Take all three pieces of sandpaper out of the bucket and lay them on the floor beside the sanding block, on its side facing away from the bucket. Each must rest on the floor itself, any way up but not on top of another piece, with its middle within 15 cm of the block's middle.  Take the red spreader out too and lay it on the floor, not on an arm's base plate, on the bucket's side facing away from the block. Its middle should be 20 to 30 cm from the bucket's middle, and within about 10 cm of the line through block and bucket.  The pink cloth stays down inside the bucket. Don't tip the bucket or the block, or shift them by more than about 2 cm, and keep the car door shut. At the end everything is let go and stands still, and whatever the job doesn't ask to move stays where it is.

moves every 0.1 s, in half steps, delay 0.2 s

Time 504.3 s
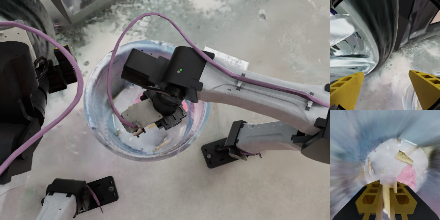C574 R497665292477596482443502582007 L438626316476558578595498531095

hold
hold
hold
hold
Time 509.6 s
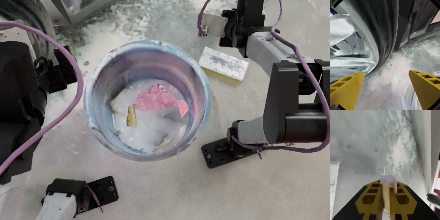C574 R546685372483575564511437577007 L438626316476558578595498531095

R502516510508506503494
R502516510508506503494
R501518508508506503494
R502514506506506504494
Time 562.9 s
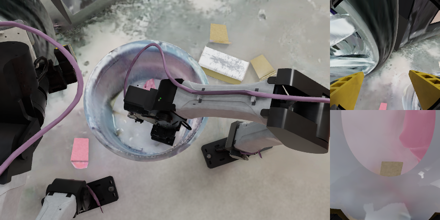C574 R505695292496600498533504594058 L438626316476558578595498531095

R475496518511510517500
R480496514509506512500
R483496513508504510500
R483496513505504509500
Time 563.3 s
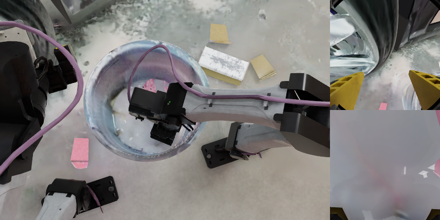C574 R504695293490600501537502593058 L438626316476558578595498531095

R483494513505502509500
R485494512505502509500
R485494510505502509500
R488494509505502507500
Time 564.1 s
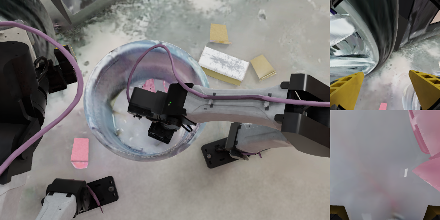C574 R502695295486599505538501592058 L438626316476558578595498531095

hold
hold
hold
hold
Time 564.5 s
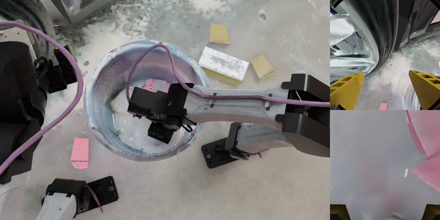C574 R502694295486599505538501592058 L438626316476558578595498531095

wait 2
R499504498
R499508498
R499512498
R502516499
R502520499
R502522499
R501524497
R503528497
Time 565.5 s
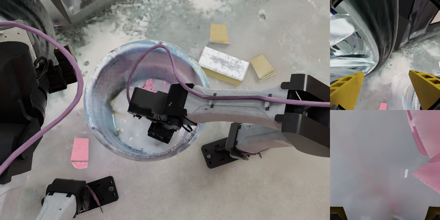C574 R502695295485599506538500592058 L438626316476558578595498531095

R500500500500500500500
R500500500
hold
hold
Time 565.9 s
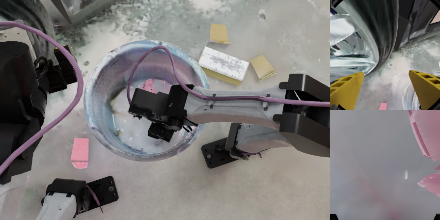C574 R501696295485599506538500592058 L438626316476558578595498531095

hold
hold
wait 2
R498500501
R498500501500500500464
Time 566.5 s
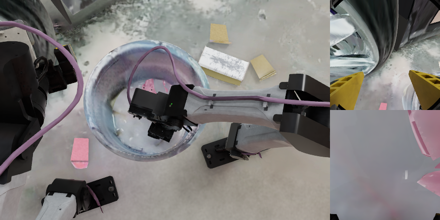C574 R502696295485599506538500592058 L438626316476558578595498531095

R498500501501500502464
R498502501500500500481
R503508497
R503508497
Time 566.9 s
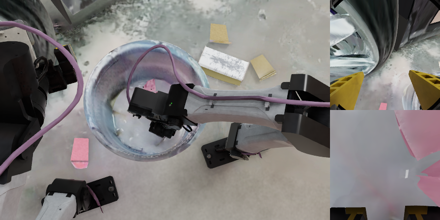C574 R501695296485599507538499592023 L438626316476558578595498531095

R503508497
R503508497
R501492497
R501476497
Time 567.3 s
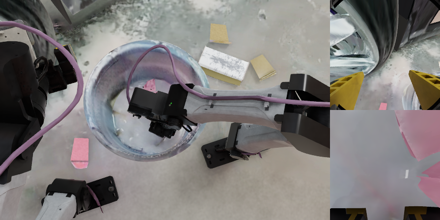C574 R501695296485599507538499592023 L438626316476558578595498531095

R499442498
R494408500
R494372502
R504356499
R519400495
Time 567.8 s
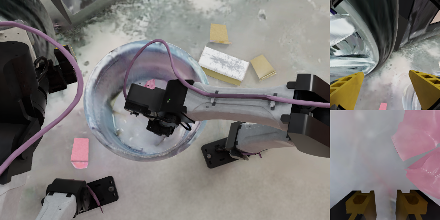C574 R498685296483598507538500592023 L438626316476558578595498531095

R529448491497500493500
R535488491498500488500
R523492493499500492500
R514490497
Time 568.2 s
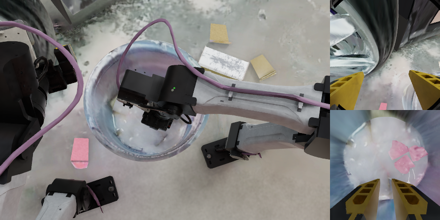C574 R499673296484598506538500592023 L438626316476558578595498531095

R508490499
R504490500
R501490502
R498492501
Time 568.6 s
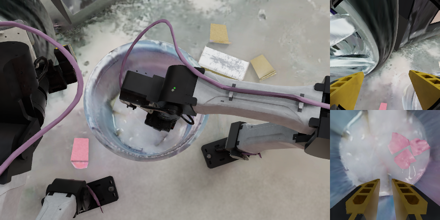C574 R500673295486599506539500592023 L438626316476558578595498531095

R496494501
R496496501
R496498501
hold
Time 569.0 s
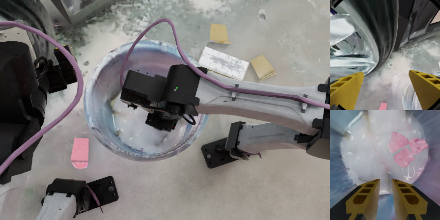C574 R501673295485599506539500592023 L438626316476558578595498531095

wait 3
R504506499497496493500
R507512495492492484500
R514520492487488473500
R521530488483484461500
R530536484479480457500
R534536483477478455500
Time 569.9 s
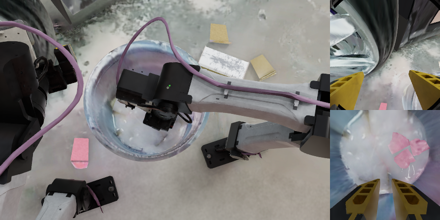C574 R500674295493600503536499593023 L438626316476558578595498531095

R538536481476478454500
R538536481476478454500
R532544483478480459500
R529546487481484467500
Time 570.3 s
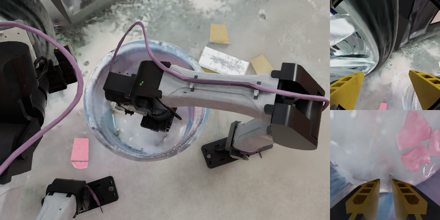C574 R503679294514599495527501596023 L438626316476558578595498531095

R525544488484488474500
R524538489486490480500
R522536490488492485500
R522534490489494487500
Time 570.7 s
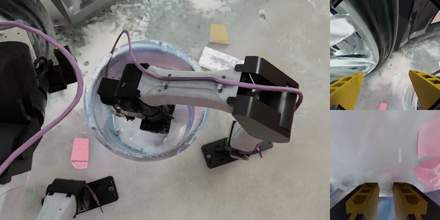C574 R504684294526596492522503597023 L438626316476558578595498531095

R522534490491496488500
R522534490491496488500
R522534490491496488500
R522534490491496488500
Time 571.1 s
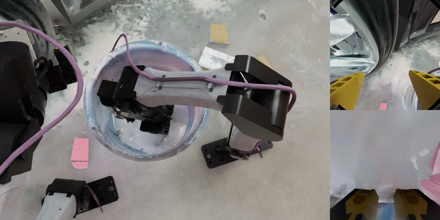C574 R504688294527596491521503598023 L438626316476558578595498531095

R522528490491498488500
R522522490491498488500
R522518490491498488500
R524516489491498488500
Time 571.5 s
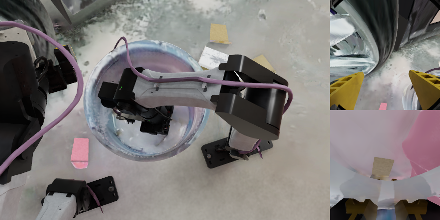C574 R504690294527596491521503598023 L438626316476558578595498531095

R524516489491498488500
R524516489491498488500
R522512490492498490500
R515506494493498494500
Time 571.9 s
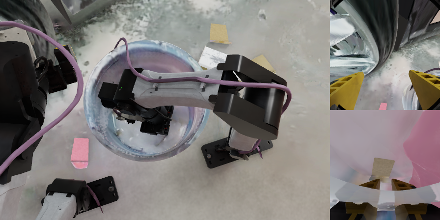C574 R505691293530595490521504598023 L438626316476558578595498531095

R509500496
R506500498
R506500498
R504498499
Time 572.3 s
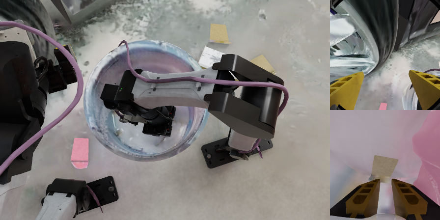C574 R506692292531594488520506598023 L438626316476558578595498531095

R504498500
R504498500
hold
hold
hold
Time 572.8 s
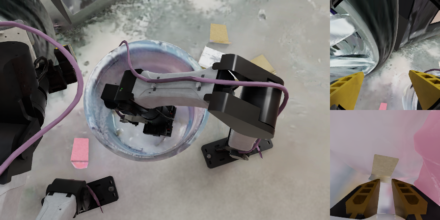C574 R507692292532594487520506598023 L438626316476558578595498531095

hold
hold
R494502500504508505540
R489502498508516510540
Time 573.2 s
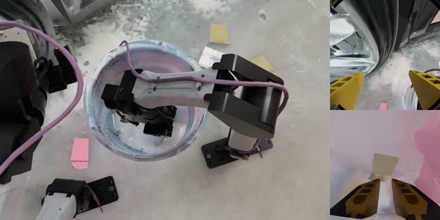C574 R507692292532594487520507598023 L438626316476558578595498531095

R482502498512524515526
R472500500517528521505
R464496501519530527500
R464496501519530527500
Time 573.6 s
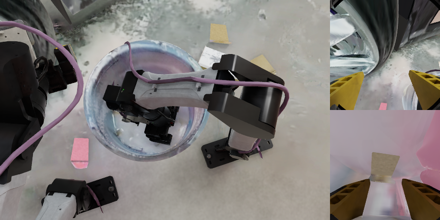C574 R508693291531594487527504596066 L438626316476558578595498531095

R468502499515522522500
R473508502511516517500
R477510502508510514500
R480510503507508512500
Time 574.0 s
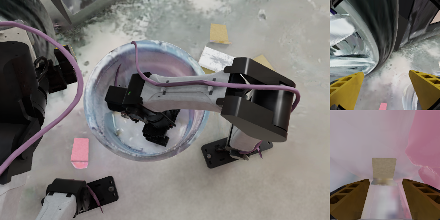C574 R506693291523597489537502593066 L438626316476558578595498531095

R480510503506506511500
R482510505506504511500
R482510505505504509500
R484512504505504509500
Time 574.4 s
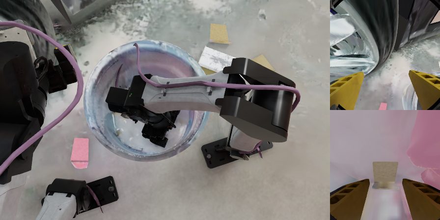C574 R505695291521597489538502592066 L438626316476558578595498531095

R484512504507504506500
R485514506507504506500
R485512506507504506500
R487510505507504506500
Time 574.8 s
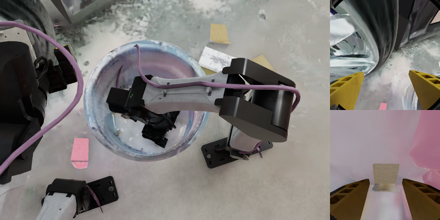C574 R505696291520597489538503592066 L438626316476558578595498531095

R500500500500500500500
hold
R500498500
hold
R500498500504500499500
R500500500506500498500
R500500500506500498500
hold
R496504501504500500460
R494508502504500500460
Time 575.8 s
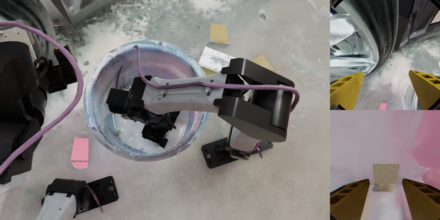C574 R505696290521597489538502593066 L438626316476558578595498531095

R494508502503500501478
R494508502503500501482
R494508500503500501482
R494508500503500501482
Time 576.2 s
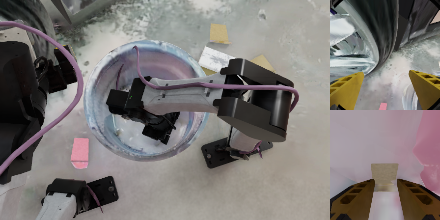C574 R505696290522597490538501592045 L438626316476558578595498531095

R494506502
R494506502
R494506502
R494508502
R500500500500500500490
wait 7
R500484500
R500468500
R498436501
R493406503
R490374502503500507490
R498356501
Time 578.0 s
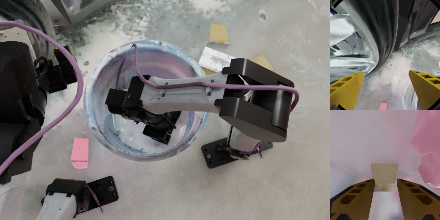C574 R506690290524597490538501592045 L438626316476558578595498531095

R508394499
R516440496
R521478494498500494490
R509488496
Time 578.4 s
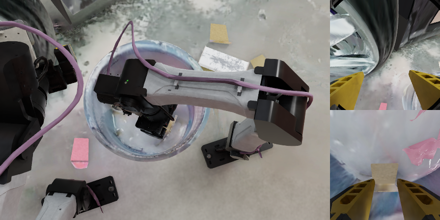C574 R504674291521597490538501592044 L438626316476558578595498531095

R502490499
R498490501
R496492501
R494492502
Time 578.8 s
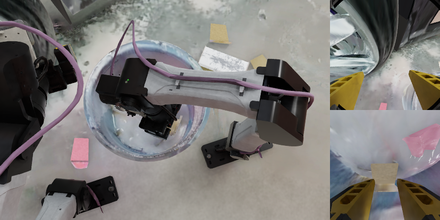C574 R506673290524597490538501592045 L438626316476558578595498531095

R494494500
R494496500
R496498501
R496498501
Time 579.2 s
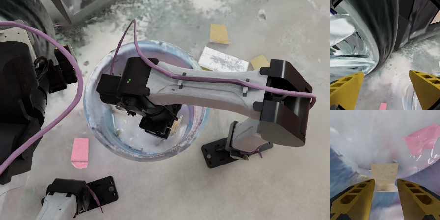C574 R506673290523597490538501592045 L438626316476558578595498531095

hold
hold
hold
hold
R493480511505508507490
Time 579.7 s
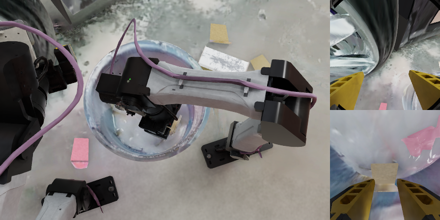C574 R505672290522597490538501592045 L438626316476558578595498531095

R491460521508516514490
R488434535511526524490
R490420542513534527490
R492414546514538527490
R492416548514540525490
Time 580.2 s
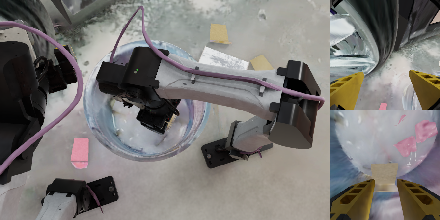C574 R502663295508599493546502589045 L438626316476558578595498531095

R495418549514540525490
R496420551514542527490
R501420553513542527490
R503422559513544527490
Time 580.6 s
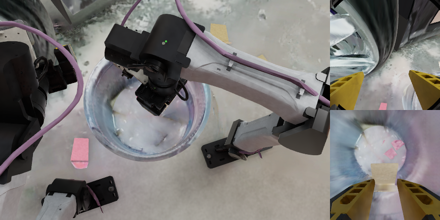C574 R500649303490600501562505578045 L438626316476558578595498531095

R513430568510546526490
R519438572507548525490
R532458573503546520490
R538474571502542516490
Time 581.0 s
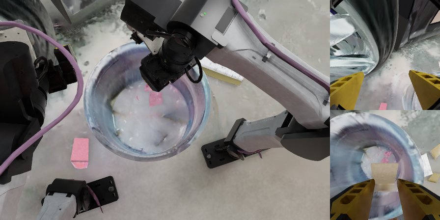C574 R503636313478597512578511561045 L438626316476558578595498531095

R534486562499534513490
R535498559497528510490
R540508560495526508490
R547518561491524505490
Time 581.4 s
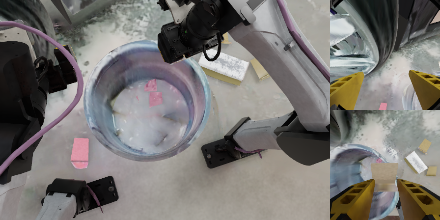C574 R511632323476595517590515541044 L438626316476558578595498531095

R531518548493516503490
R530532544490512502490
R534542545487512501490
R550552554485518499490
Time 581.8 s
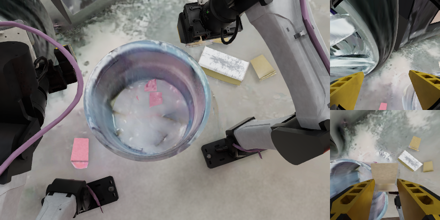C574 R519633331477595518594518527044 L438626316476558578595498531095

R537546546487514499490
R534550545487512499490
R537554546487514501490
R549562550485518499490
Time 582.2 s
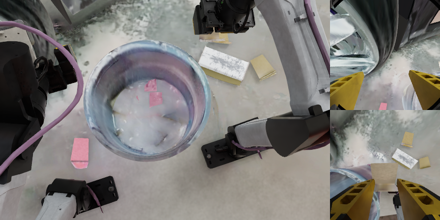C574 R528638336480597514597518515044 L438626316476558578595498531095

R539554545487514501490
R536558544487512499490
R540562543487512499490
R551572545484518497490
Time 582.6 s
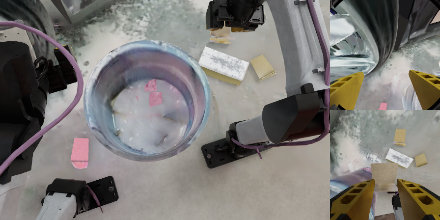C574 R536644341483598509599517502044 L438626316476558578595498531095

R540564538487514499490
R539564536487514499490
R546566536487514499490
R557578538483518496490
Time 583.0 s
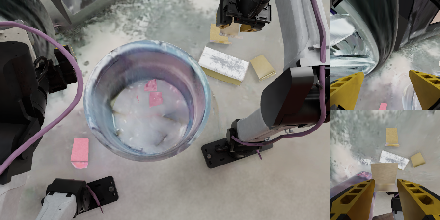C574 R543652346484599503598516491044 L438626316476558578595498531095

R546570532486514497490
R543572529486514497490
R545574528488516496490
R554586531483520496490
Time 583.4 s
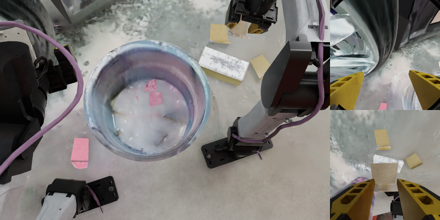C574 R551660350486599498597514480044 L438626316476558578595498531095

R544576526485516495490
R541580523485518495490
R538584520485520495490
R543596518481524496490
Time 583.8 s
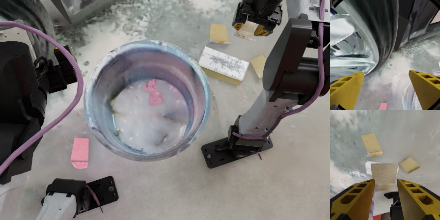C574 R558669354487599493595510472044 L438626316476558578595498531095

R535586514483520496490
R527584509485518495490
R517576506488516496490
R514576503488516496490
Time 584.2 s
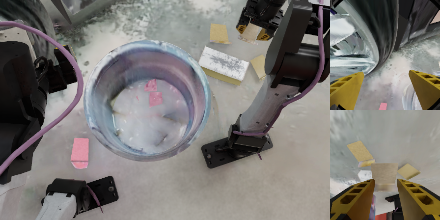C574 R563679357487598487592507462044 L438626316476558578595498531095

R515574501489516498490
R513562499489512498490
R510554498490510497490
R507550495490510497490
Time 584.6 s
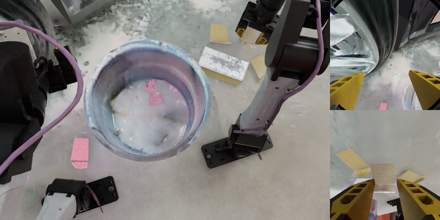C574 R564687358487598484590505457044 L438626316476558578595498531095

R504548494491508499490
R503548490489508500490
R503548490489508500490
R504548488489508500490
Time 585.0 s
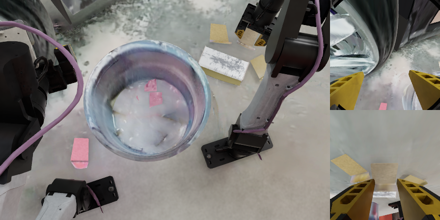C574 R565690359488598484589504455044 L438626316476558578595498531095

R504544488489508500490
R504538488491506499490
R502534489491504499490
R501530487491504499514
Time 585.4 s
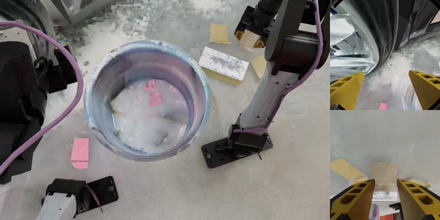C574 R565692359488598483588503453044 L438626316476558578595498531095

R501528487491504499513
R501528487491504499511
R501530487491504499500
R502526489492502501500
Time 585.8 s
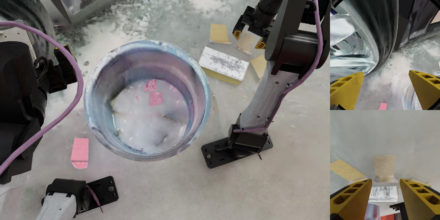C574 R565693359488598483588503452056 L438626316476558578595498531095

R502516493
R502504499
hold
hold
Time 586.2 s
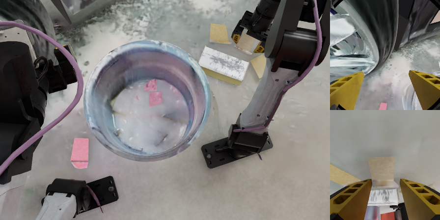C574 R565696357487597479587501451056 L438626316476558578595498531095

hold
R503482501
R504464505
R505428507
R504396511
R501372504
R499360492
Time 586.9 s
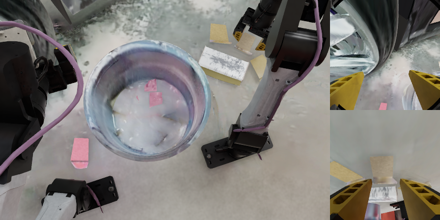C574 R566690360487597480587501451056 L438626316476558578595498531095

R497354480
R494352472502500499500
R492390469
R493430464
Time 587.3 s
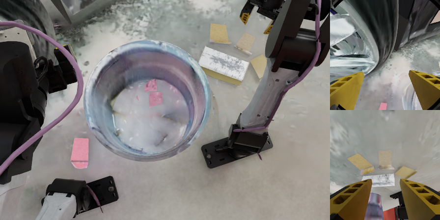C574 R567672363488598483587502451056 L438626316476558578595498531095

R493460464494500500500
R494472472492498501500
R495474476
R494474479
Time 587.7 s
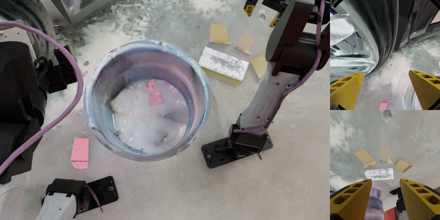C574 R567667361488598484587502451056 L438626316476558578595498531095

R494474479
R494476479
R493480477494500502500
R495488474490500502500
